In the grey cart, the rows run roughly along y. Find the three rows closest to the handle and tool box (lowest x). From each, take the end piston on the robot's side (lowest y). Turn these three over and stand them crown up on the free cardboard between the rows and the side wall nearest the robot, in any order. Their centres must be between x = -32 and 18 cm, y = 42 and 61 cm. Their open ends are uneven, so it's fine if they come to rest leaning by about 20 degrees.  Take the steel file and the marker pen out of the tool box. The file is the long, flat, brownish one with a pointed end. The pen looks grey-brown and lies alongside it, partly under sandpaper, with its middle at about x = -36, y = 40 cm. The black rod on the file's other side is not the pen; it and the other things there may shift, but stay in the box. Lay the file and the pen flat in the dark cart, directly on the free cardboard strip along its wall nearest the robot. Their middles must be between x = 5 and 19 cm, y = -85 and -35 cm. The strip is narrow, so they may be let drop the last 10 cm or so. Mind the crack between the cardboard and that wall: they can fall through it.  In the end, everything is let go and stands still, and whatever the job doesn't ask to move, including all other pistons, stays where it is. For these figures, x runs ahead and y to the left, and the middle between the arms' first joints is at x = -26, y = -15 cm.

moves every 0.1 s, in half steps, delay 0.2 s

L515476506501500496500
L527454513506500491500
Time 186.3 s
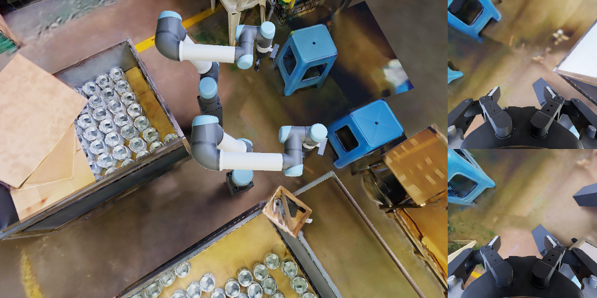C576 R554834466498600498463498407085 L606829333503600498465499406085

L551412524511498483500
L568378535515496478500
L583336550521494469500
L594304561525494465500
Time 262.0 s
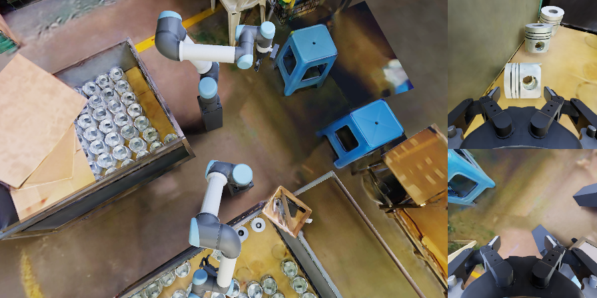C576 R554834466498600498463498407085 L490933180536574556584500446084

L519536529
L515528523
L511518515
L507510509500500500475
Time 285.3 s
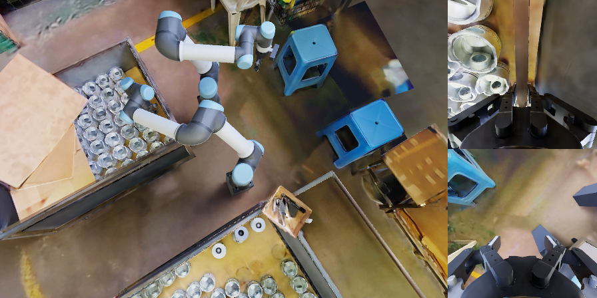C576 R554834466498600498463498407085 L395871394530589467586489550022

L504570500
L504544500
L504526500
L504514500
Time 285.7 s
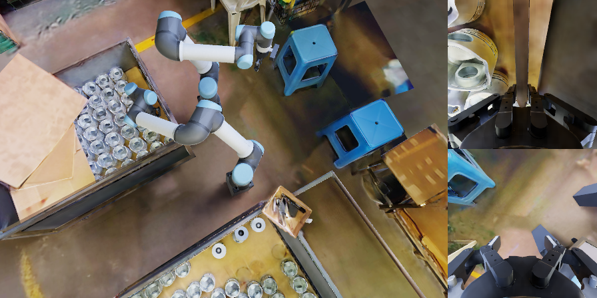C576 R554834466498600498463498407085 L395883394530589467586489550022

L504508501
L504504501
hold
hold
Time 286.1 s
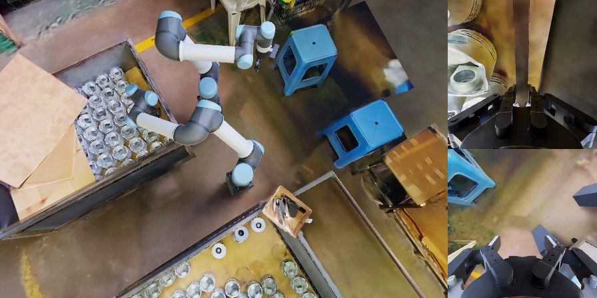C576 R554834466498600498463498407085 L396886394531589467586489550022

hold
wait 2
L498498499499500502514
L498498499499500502511
L498498499499500502511
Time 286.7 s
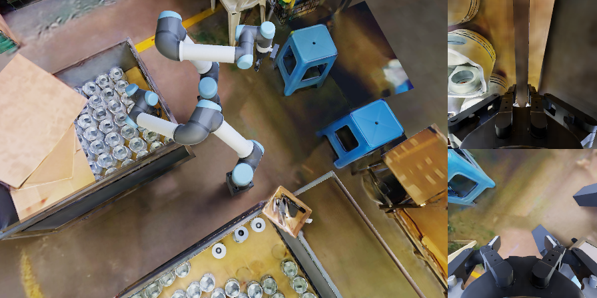C576 R554834466498600498463498407085 L396886394531589467586489550022

L498498499500500500511
L498498499500500500505
hold
hold
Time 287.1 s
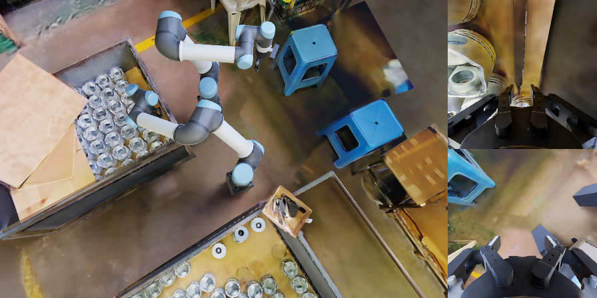C576 R554834466498600498463498407085 L396886394531589467586489550033

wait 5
L500472500
L501444498
L499394497
L499354497
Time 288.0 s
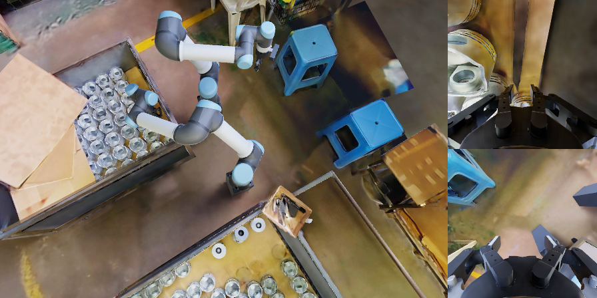C576 R554834466498600498463498407085 L396885394531589467586489550033

L498316499
L498292499
L499278497
L500270496
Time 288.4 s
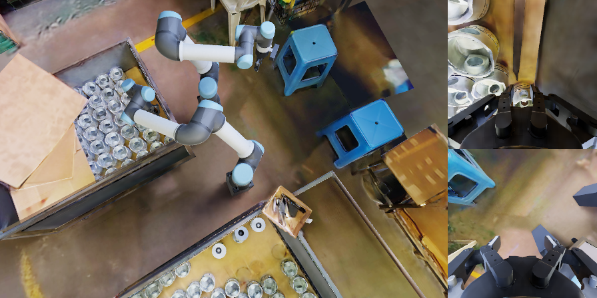C576 R554834466498600498463498407085 L395870394531589467586489550033

L511274472501496503500
L522280449503494503500
L548314401506488507500
L568348361508484507500
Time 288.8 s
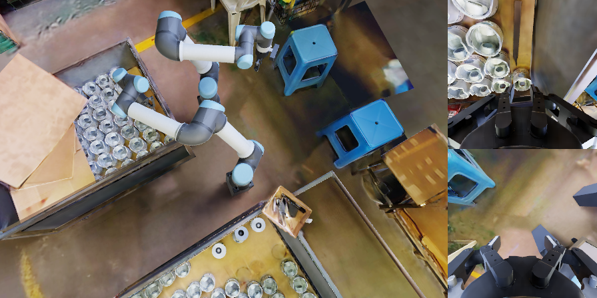C576 R554834466498600498463498407085 L395843393531589467586489550033

L585382327510480508500
L598410306512476509500
L605430294511474511500
L607440288511472511500
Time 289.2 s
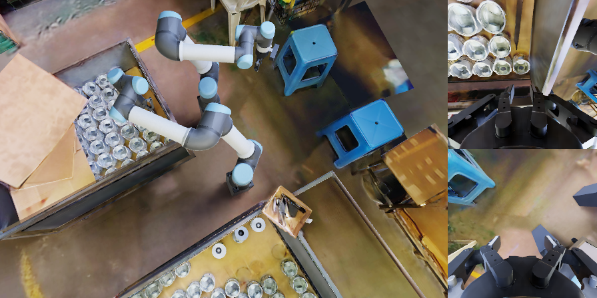C576 R554834466498600498463498407085 L402823378530591471583490555033

L609450287511468511500
L610454285511466511500
L610458285510462513500
L610462285510458513500
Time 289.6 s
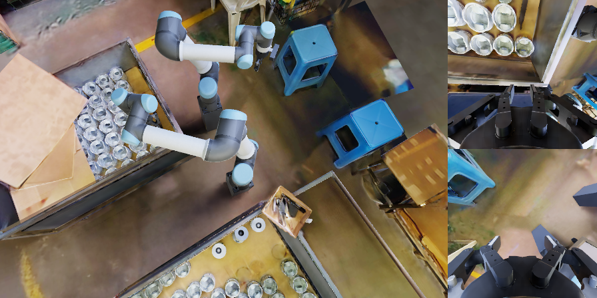C576 R554834466498600498463498407085 L414815352529593479576491564033

L610464285509454514500
L610468285508452514500
L610470285508448514500
L610472285508444514500
